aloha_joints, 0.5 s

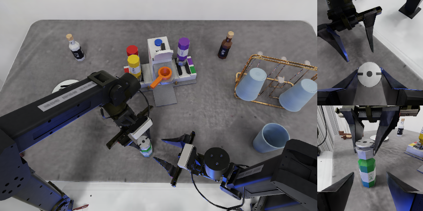R joints 55 93 8 72 -10 -3, 171 0 83, 38 89 -25, 92 -40 -3, 58. L joints -35 98 73 -68 35 101, 186 56 114, -39 -44 -81, -73 68 -2, 39. Camera -1 -3 726, 46 2 -89, 2 -100 -1
[-0.607, 1.711, 1.275, -1.189, 0.608, 1.755, 0.42, 0.969, 1.618, 0.133, 1.258, -0.171, -0.047, 0.61]

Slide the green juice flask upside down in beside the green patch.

[-0.649, 1.236, 0.985, -0.800, 0.467, 0.711, 0.00, 0.682, 1.840, 0.284, 1.576, -0.783, -0.030, 0.62]
